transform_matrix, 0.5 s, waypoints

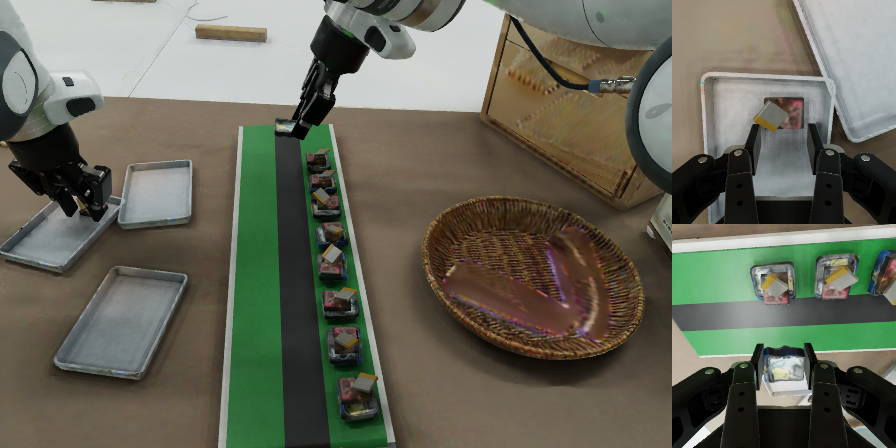R 700 20 111, -1 42 -91, -100 -4 0, 36. L 592 331 22, 17 -4 -99, -23 -97 0, 41. Camera 6 -17 516, 75 -3 -66, -1 -100 3
right matrix: 0.033 -0.999 -0.014 0.700 -0.908 -0.036 0.418 0.020 -0.418 -0.001 -0.908 0.111; gripper: 0.036
left matrix: 0.958 -0.235 0.166 0.592 -0.231 -0.972 -0.041 0.331 0.171 0.001 -0.985 0.022; gripper: 0.041

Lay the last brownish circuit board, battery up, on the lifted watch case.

right gripper: 0.000
left matrix: 0.951 -0.260 0.167 0.593 -0.256 -0.966 -0.047 0.333 0.174 0.002 -0.985 0.017; gripper: 0.042
